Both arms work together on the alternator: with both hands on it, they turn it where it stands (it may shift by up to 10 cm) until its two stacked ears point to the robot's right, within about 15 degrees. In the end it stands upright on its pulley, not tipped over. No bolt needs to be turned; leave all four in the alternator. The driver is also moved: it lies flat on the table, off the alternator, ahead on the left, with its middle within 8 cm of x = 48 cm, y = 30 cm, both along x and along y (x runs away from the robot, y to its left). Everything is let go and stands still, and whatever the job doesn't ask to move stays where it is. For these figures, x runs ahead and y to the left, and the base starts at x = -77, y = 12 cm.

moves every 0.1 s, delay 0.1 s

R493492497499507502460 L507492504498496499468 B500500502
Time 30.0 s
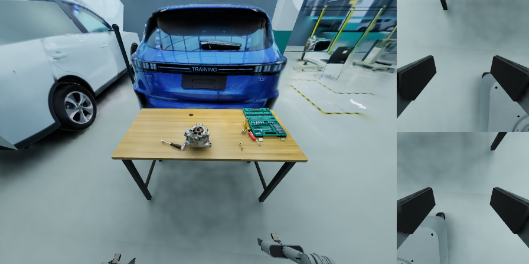C543 R598743282496594533600504499088e605640173 L405745261502594533600498499088e397633155 E500542

R485484493498515505460 L514483510497493498468
R480479492498517505460 L517480513498492498485
R477476490498516505460 L518478514498492498500
R475475491498516506461 L519478513497492498500
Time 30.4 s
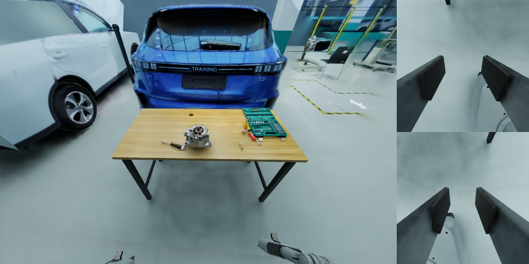C543 R592736280498595531597509479030e597639171 L409739262501596528599496510057e403634157 E500542

R476476490498517506479 L519477513497492498500
R476475490498517505500 L519477513498492498500e507505512
R476476490498516505500 L518477512498491498500e501506513
R475475491498516506500 L519477512498492498500
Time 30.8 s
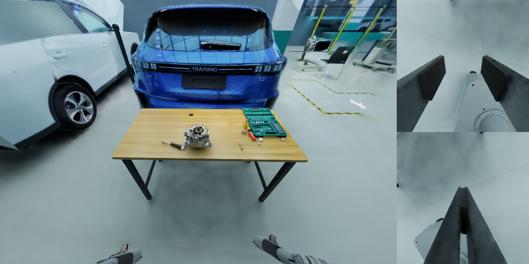C543 R581725275498596529586516452000e580636167 L418729267500598522596494526056e413637163 E500542

R477475490498517506500 L518477511497493498500
R476475491498517505500 L518476510497492498500e502507517
R476476490498516505500e487493492 L518476510498491498500e494507517
R475475490498516506500e495495491 L518476510498493498500
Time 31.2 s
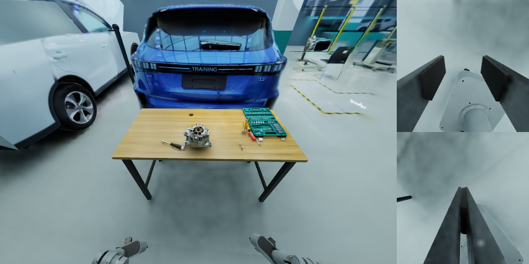C543 R572715272498596527571520432000e567632165 L425721270500599517592493539056e416639169 E500542

R479476490498516505500 L517476509497493498500
R478476491498517505500 L518476509497492498500e502506521
R476475490498516505500e488493494 L518476509498491498500e494507522
R476475490498516505500e497496493 L518476509498493499500
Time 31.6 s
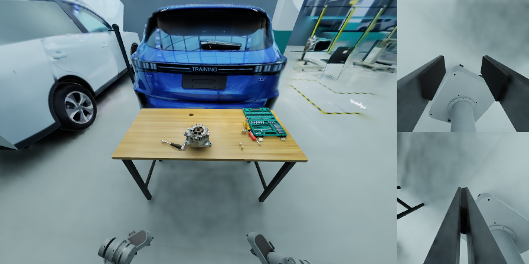C543 R563705268497597524549522416000e560628162 L433711272501599511585493551056e420641176 E500542

R477475491499515505500 L517476507497492498500
R478475491498516505500 L518475507497492497500e503504522
R476475490498517506500e487492496 L517475507498492498500e495505524
R475475491498517506500e495495495 L517475508498493499500
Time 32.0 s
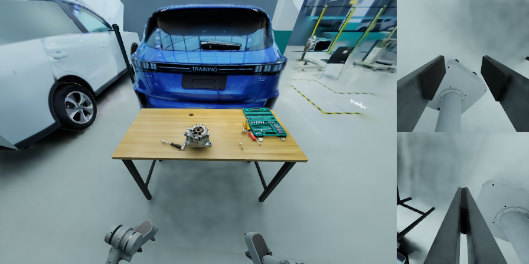C543 R553695264496597523524523406000e553623160 L441701274503600506578494563056e423642185 E500542

R478476490498515505500 L517476506497492498500
R477475491498516505500 L518475505498492497500e504502522
R477475490498517505500e492493496 L518475505498492498500e497503523
R476475490498516506500e503501497 L517476505498492498500
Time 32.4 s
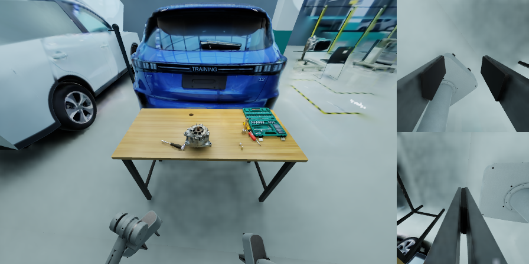C543 R543684260495598521498521402000e547619158 L448691275505600501568496573056e427642194 E500542

R477475491498515505500 L516476504497492498500
R478475491498516505500 L517475503497492498500e506499523
R477475490498516506500e505505501 L518475504498492498500e500500524
R477475491498516505500e507507503 L516475503498493498500
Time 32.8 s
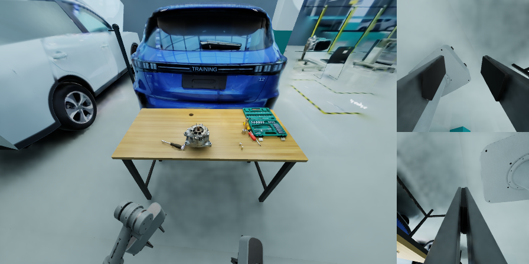C543 R533674256492598519471516406000e546618157 L455681276508600497557498582056e432641202 E500542

R479476492498516504500 L515475502497492498500
R482480492499516505500 L515478502497491498500e507497519
R484483493499516506500e505506504 L514481502498492497500e499499519
R492491495498508503500e506508506 L506489502499497498500
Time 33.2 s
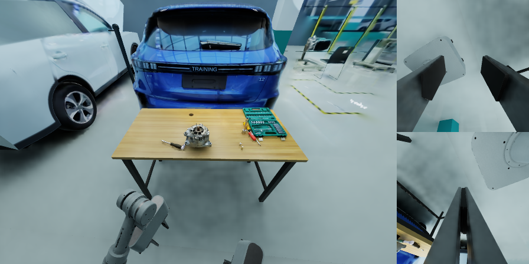C543 R524664252489598519443510418000e547620158 L462670276512599492544502590056e436640210 E500542

R499498499 L501497502
hold
hold
hold
E500603
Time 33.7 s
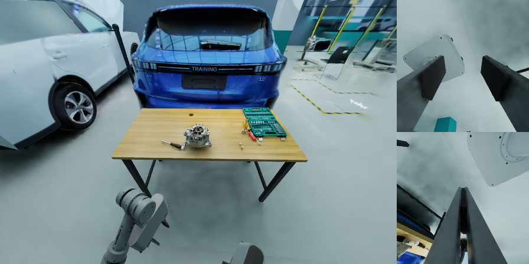C543 R524663252489598519443510418000e548621159 L463669276512599492544502590056e436640211 E500547

E500604
E500558
E500513
hold
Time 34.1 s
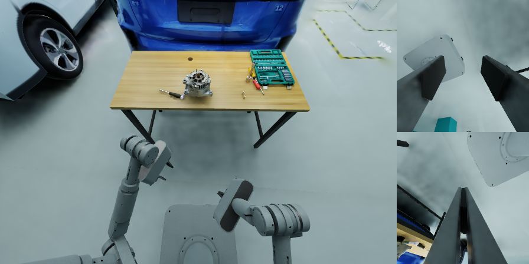C563 R520654256489598519443510419000e544613163 L459661281512599492544502590056e432631216 E500563

hold
B505500500
B510501500
B515501500
B518501500
B519501500
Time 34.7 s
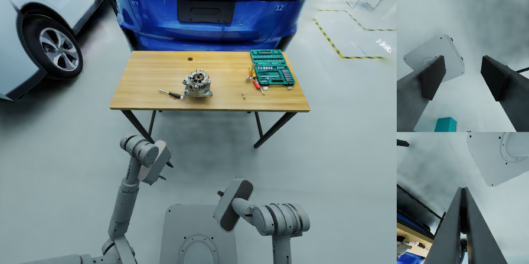C563 R520654257489598519443510419000e544613163 L459661281512599492544502590056e432631216 E500563

B519502500
B519502500
B519502500
B519502500
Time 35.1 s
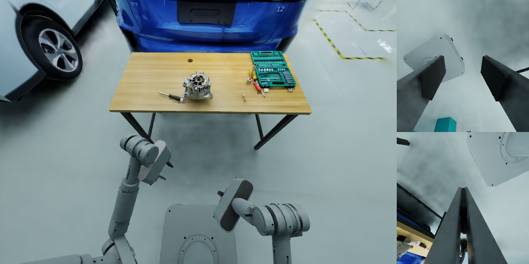C563 R522659257489598519443510419000e546618164 L461666282512599492544502590056e434636217 E500563

B519502500
B519502500
B519502500
B519502500
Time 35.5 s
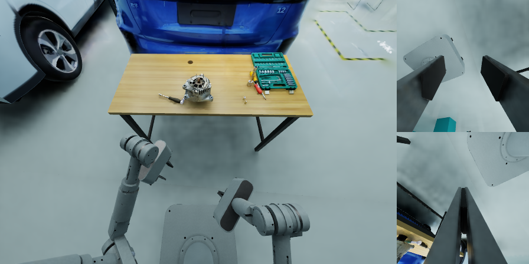C563 R520660258489598519442510419000e544618165 L459666283512599492545502589056e432636218 E500563

B519501500
B519501500
B519501500
B519502500
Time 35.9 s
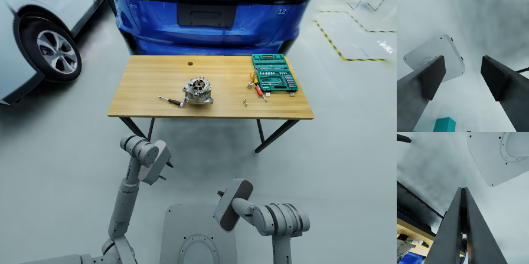C563 R523659258489598519443510418000e547617164 L462666282512599492544502590056e436636217 E500563

B519502500
B519502500
B519502500
B519502500
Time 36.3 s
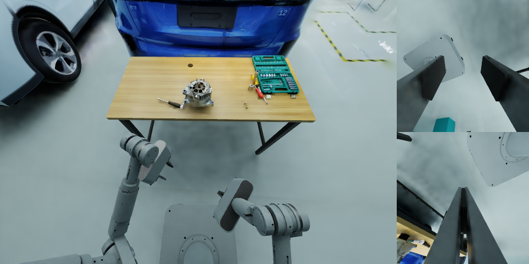C563 R523658257489598519442510419000e546616164 L462665282512599492545502589056e435635218 E500563

B519502500
B519502500
B519502500
B519502500
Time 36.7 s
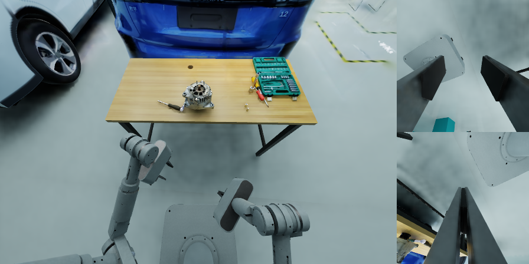C563 R521659261489598519443510419000e545617168 L460665285512599492544502590056e433635221 E500563

B519502500
B519502500
B519502500
B519501500
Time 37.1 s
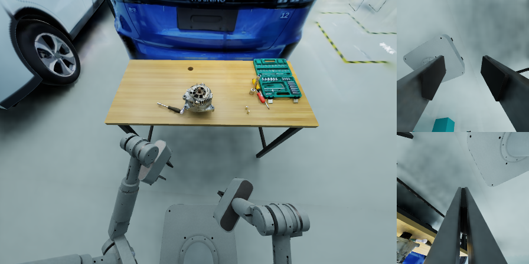C563 R525659257489598519443510419000e549618163 L464666281512599492544502590056e437636216 E500563

B519501500
B519501500
B519502500
B519502500
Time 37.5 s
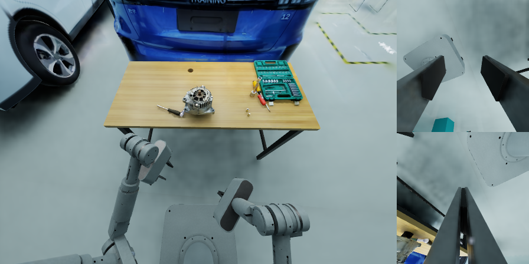C563 R521659259489598519443510419000e545617166 L461665283512599492544502590056e434635218 E500563

B519502500
B519502500
B519502500
B519502500
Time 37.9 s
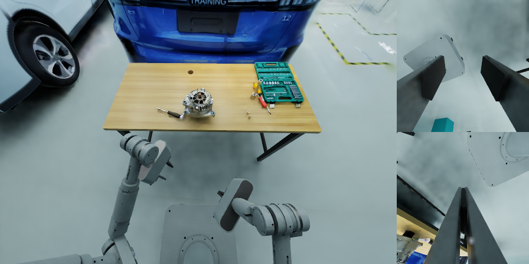C563 R520659259490598519442510419000e543617166 L459665284512599492545502589056e432635219 E500563

B519502500
B519502500
B519502500
B519502500
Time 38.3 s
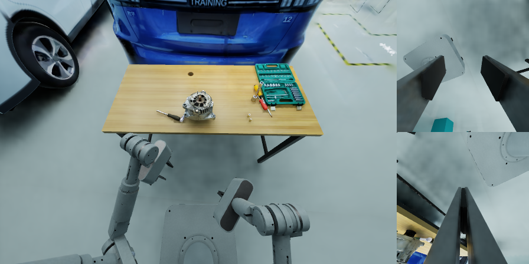C563 R523660259489598519442510419000e547618166 L463667284512599492545502589056e435637219 E500563

B519502500
B519502500
B519502500
B519501500
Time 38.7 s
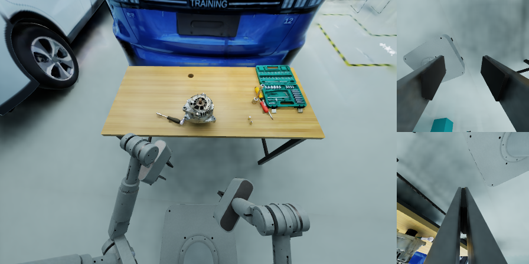C563 R522660258489598519443510419000e546618165 L461666283512599492544502590056e434636218 E500563

B519501500
B519501500
B519502500
B519502500
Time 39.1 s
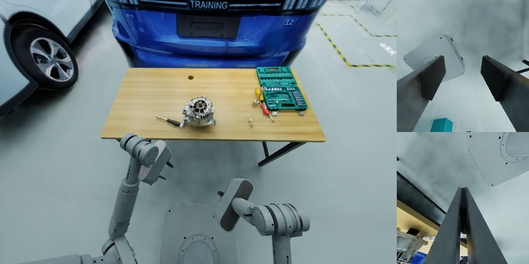C562 R521660258489598519444510418000e547618166 L460667282513599492543502590056e434637216 E500563

B519502500
B519502500
B519502500
B519502500
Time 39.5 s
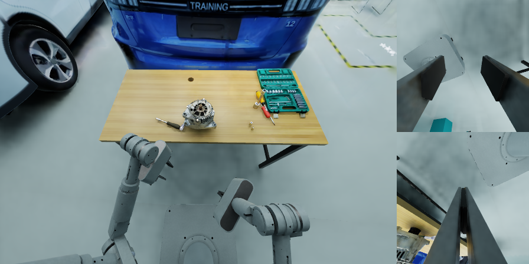C563 R521658256490598519442510419000e545616163 L461665281512599492545502589056e433635216 E500563

B519502500
B519502500
B519502500
B519502500
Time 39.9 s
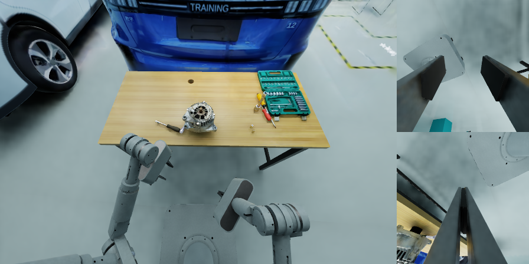C563 R522659258489598519443510419000e546618165 L461666283512599492544502590056e434636218 E500563

B519502500
B519502500
B519501500
B519501500
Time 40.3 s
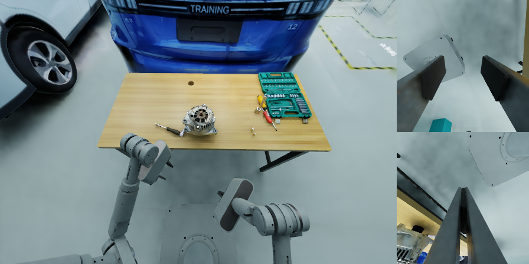C563 R525660263489598519443510419000e549618169 L464667287512599492544502590056e437637223 E500563

B519501500
B519502500
B519502500
B519502500
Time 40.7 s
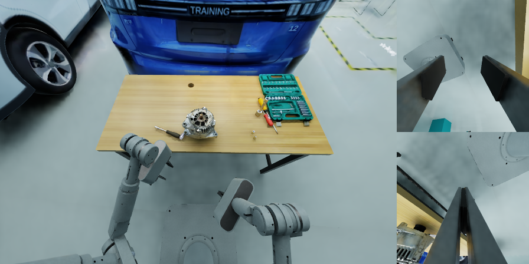C563 R523658257489598519442510419000e547616164 L462664282512599492545502589056e435634217 E500563

B519502500
B519502500
B519502500
B519502500
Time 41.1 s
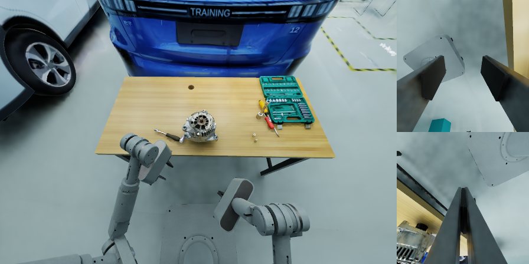C563 R523658255490598519442510419000e545616161 L462665280512599492545502589056e434635215 E500563

B519502500
B519502500
B519502500
B519502500
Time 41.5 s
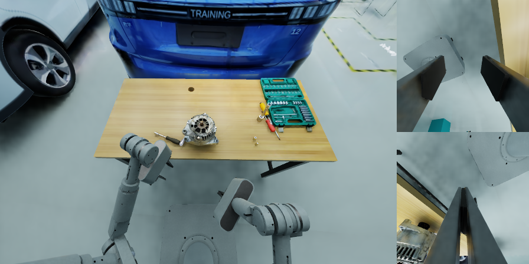C563 R525660258489598519443510418000e550618165 L464667282513599492544502590056e437637217 E500563

B519501500
B519501500
B519501500
B519502500
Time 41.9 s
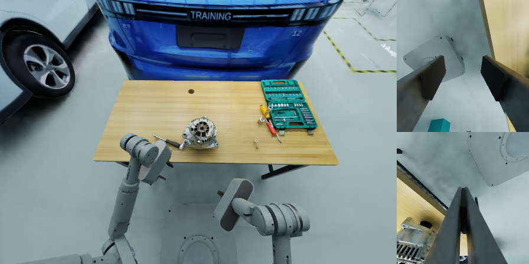C563 R524659259490598519442510419000e547618166 L463666284512599492545502589056e436636220 E500563

B519502500
B519502500
B519502500
B519502500
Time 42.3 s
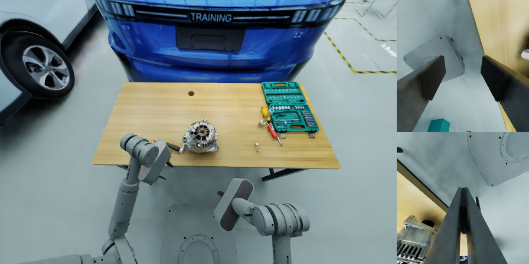C563 R524659257489598519443510419000e548617164 L463665281512599492544502590056e437635216 E500563

B519502500
B519502500
B519502500
B519502500
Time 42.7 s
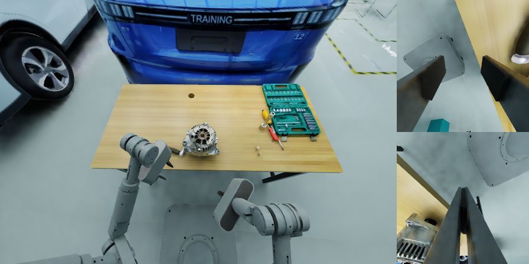C563 R526660255489598519443510418000e550619162 L466667280512599492544502590056e439637215 E500563

B519502500
B519502500
B519502500
B519502500
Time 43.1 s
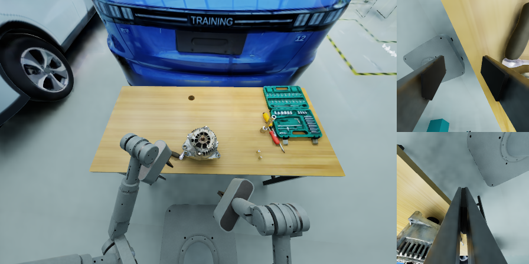C563 R523661254489598519443510418000e547619161 L462667279512599492544502590056e435637214 E500563

B519501500
B519501500
B519501500
B519502500
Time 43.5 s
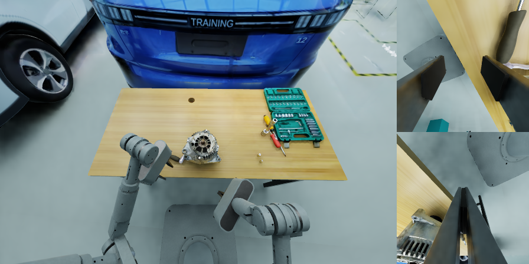C563 R525662256489598519443510419000e549620162 L464668280512599492545502590056e437639216 E500563

B519502500
B519502500
B519502500
B519502500
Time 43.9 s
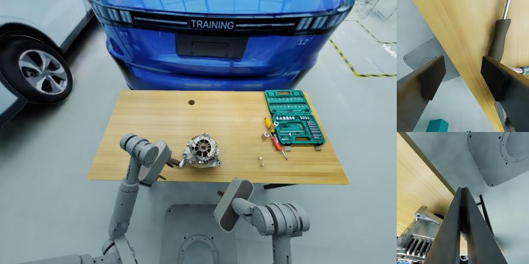C563 R521656258489598519442510419000e544614165 L460663283512599492545502590056e433633218 E500563

B519502500
B519502500
B519502500
B519502500
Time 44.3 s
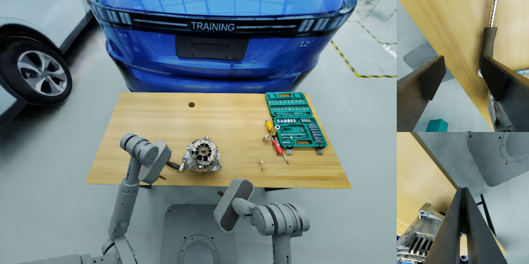C564 R523661254490598519442510419000e546619160 L463667279512599492545502589056e435637214 E500563

B519502500
B514501500
B509501500
hold
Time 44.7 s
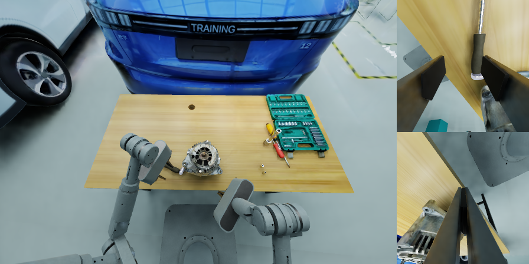C563 R523658257489598519443510418000e547617163 L462665281512599492544502590056e435635216 E500563

hold
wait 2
L503499503
L506498505500499500500
L505497504e487503512
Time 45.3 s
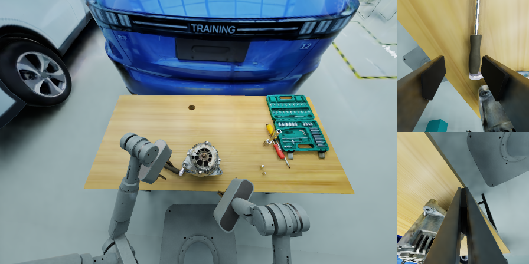C563 R523658256489598519443510418000e547617163 L463664282513599493544501590056e435635217 E500563

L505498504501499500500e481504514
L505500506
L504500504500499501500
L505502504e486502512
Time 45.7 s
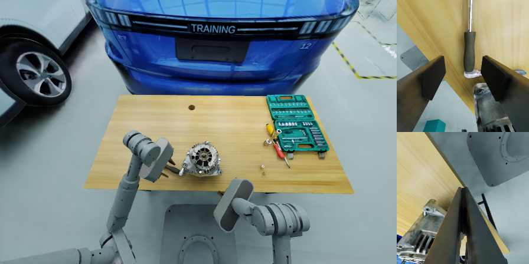C563 R523658256489598519443510418000e547617163 L465664283513599493542501591056e431636221 E500563

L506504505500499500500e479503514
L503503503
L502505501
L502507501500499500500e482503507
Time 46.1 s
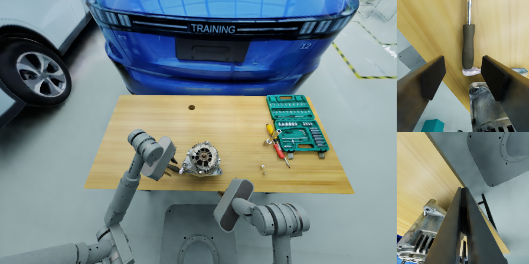C563 R523658256489598519443510418000e547617163 L467665285513599494541501591056e427636224 E500563

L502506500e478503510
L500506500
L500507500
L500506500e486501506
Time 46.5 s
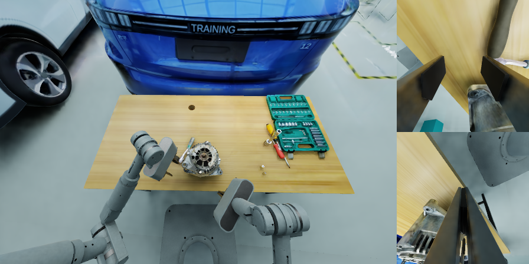C563 R523658256489598519443510418000e547617163 L468668285513599494540500592056e421637227 E500563

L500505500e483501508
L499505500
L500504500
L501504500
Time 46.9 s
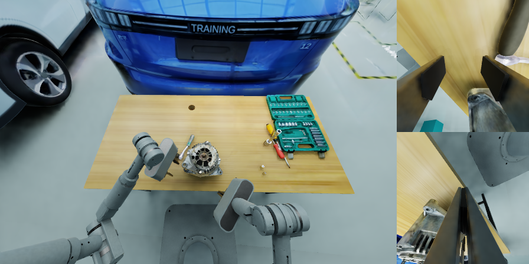C563 R523658256489598519443510418000e547617163 L469670285513599494540500592056e417637228 E500563

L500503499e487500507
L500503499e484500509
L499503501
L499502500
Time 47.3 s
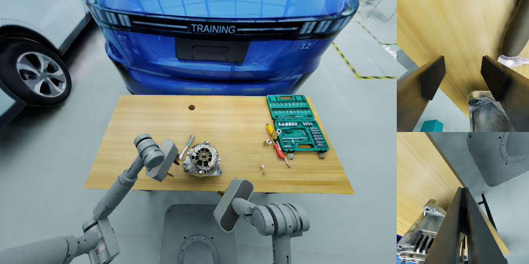C563 R523658256489598519443510418000e547617163 L469671285513599494540501592056e413637229 E500563

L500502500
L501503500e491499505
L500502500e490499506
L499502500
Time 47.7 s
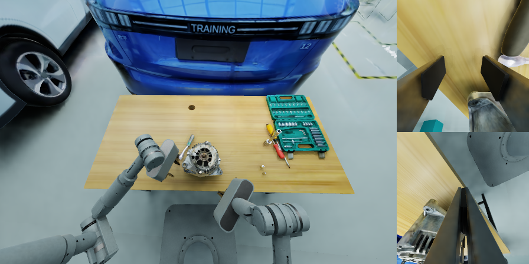C563 R523658256489598519443510418000e547617163 L469672285513599494540500592056e411637230 E500563

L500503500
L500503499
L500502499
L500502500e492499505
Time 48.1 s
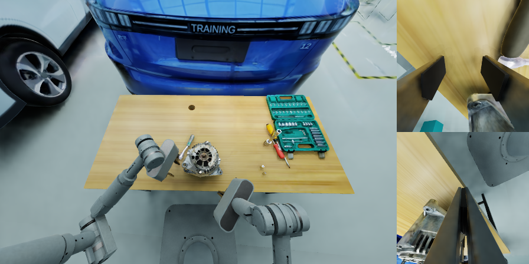C563 R523658256489598519443510418000e547617163 L469673285513599494540500591056e410637231 E500563

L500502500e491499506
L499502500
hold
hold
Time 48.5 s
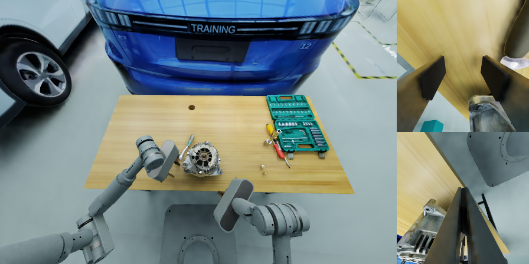C563 R523658256489598519443510418000e547617163 L469674285513599494540500591056e408637232 E500563

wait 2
L500494500
L500488500
L500483503
L500480505
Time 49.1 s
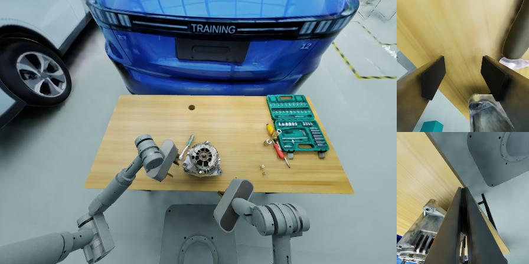C563 R523658256489598519443510418000e547617163 L468671285512599493540501591056e408636234 E500563

L498481514
L495483522
L494484524
L493484524e496489526
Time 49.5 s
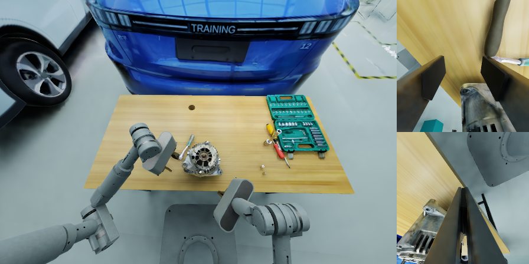C563 R523658256489598519443510418000e547617163 L467662292513599494541500591056e411633242 E500563

L493484524e494488526
L494483525
L494485523
L494486522
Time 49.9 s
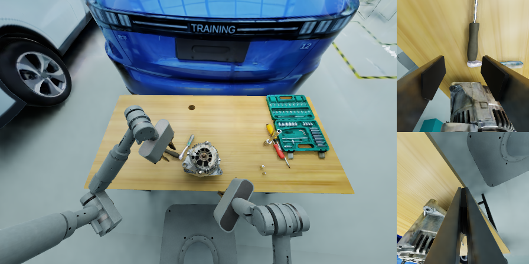C563 R523658256489598519443510418000e547617163 L464656302513599494541500591056e410629251 E500563

L496492512
L499497503e496497505
Le496499503
hold
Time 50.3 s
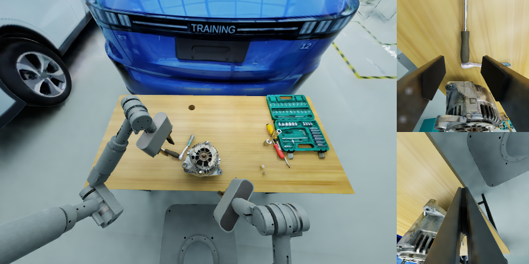C563 R523658256489598519443510418000e547617163 L464653305513599494541500591056e410627255 E500563

hold
hold
L501504501
L502508501
L501507500
